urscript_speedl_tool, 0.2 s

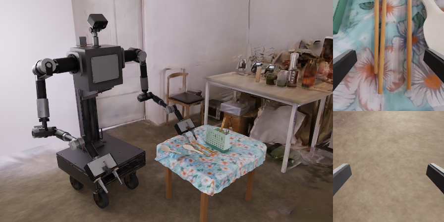R -274 822 1118, 57 67 -48, -65 0 -76, 82. L 200 898 1805, 46 71 -53, -78 5 -62, 70. Base. Camera 945, 0 34 94, 100 0 0

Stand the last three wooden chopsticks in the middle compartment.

speedl(in_tool([0.000, 0.000, 0.000, 0.00, 0.00, 0.00]), a=5) # right
rq_move(0) # right
speedl(in_tool([0.015, 0.008, 0.005, -0.03, 0.00, 0.01]), a=5) # left
rq_move(37) # left
set_base([0.000, 0.000, 0.00])
